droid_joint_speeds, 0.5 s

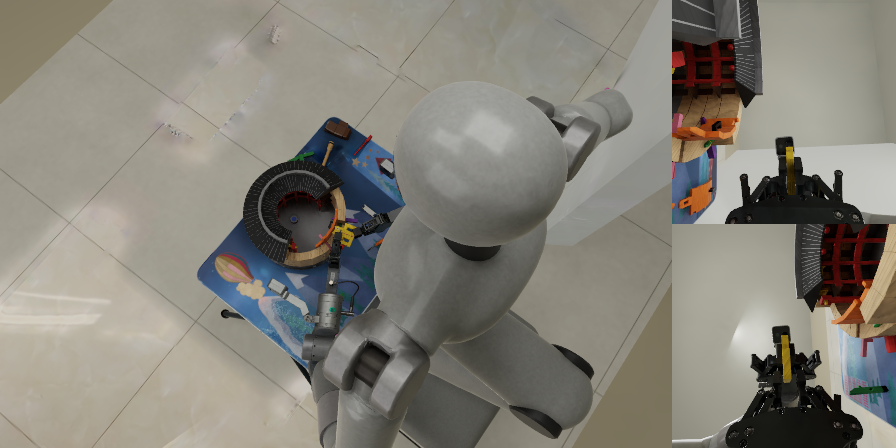R joints -14 45 -55 -86 101 3 46, 207 -36 191, 48 88 -6, 1 -7 -100, 16. L joints 16 29 42 -77 -89 17 -49, 236 5 190, 52 -85 6, 0 7 100, 7. Camera 14 285 1431, 19 -23 -95, -78 -63 0

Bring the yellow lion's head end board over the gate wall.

[0.03, -0.05, -0.01, 0.01, -0.01, 0.00, -0.05, 0.78, 0.00, 0.00, 0.00, 0.00, 0.00, 0.00, 0.00, 1.00]
